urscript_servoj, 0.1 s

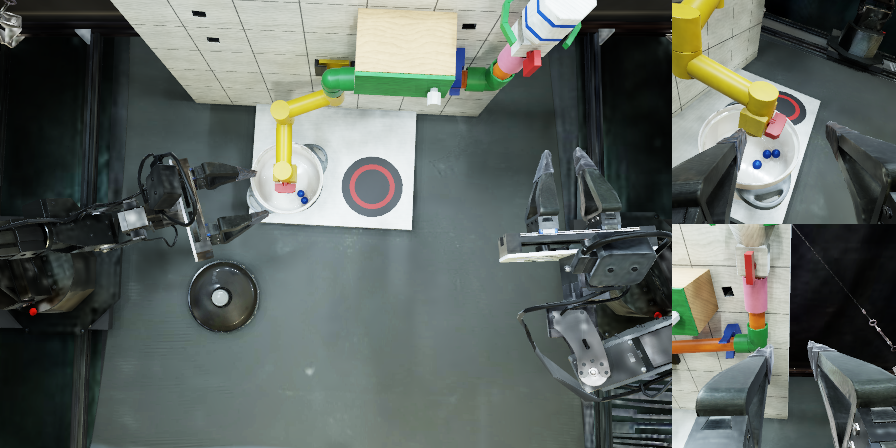R joints 23 -22 35 -80 108 106, 122 -236 358, 100 5 -8, 5 -100 2, 25. L joints 22 -5 73 6 -56 -18, 117 128 132, 27 -94 -21, -91 -32 27, 63. Camera -2 0 949, 9 1 -100, 1 -100 -1
servoj([0.3931, -0.3792, 0.6185, -1.3962, 1.8921, 1.8520]) # right
rq_move(161) # right
servoj([0.3874, -0.0882, 1.2729, 0.1110, -0.9793, -0.3061]) # left
rq_move(21) # left

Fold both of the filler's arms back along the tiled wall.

rq_move(160) # right
servoj([0.6270, 0.0436, 1.2656, 0.5008, -1.1183, -0.2744]) # left
rq_move(18) # left
